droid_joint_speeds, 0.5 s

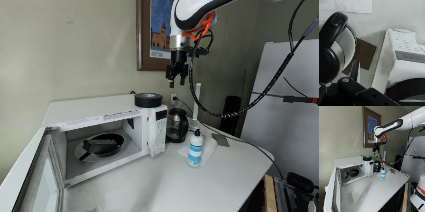R joints -3 -3 -2 -106 -5 106 0, 554 -76 416, 1 -7 -100, 9 99 -7, 88. Camera 255 459 499, 58 -76 -29, -79 -61 4

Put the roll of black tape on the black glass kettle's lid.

[0.01, 0.34, 0.01, 0.42, 0.06, -0.08, 0.12, 0.00]
